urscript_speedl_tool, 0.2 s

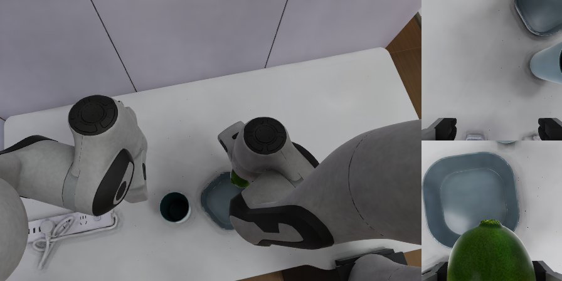R 88 751 159, 0 100 -1, -56 1 83, 59. L -168 685 171, 0 100 0, 20 0 -98, 74. Camera 835, 0 95 31, 100 0 0

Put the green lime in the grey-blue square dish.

speedl(in_tool([0.133, -0.053, 0.011, 0.01, 0.00, -0.28]), a=5) # right
rq_move(194) # right
speedl(in_tool([0.000, 0.000, 0.000, 0.00, 0.00, 0.00]), a=5) # left
rq_move(7) # left
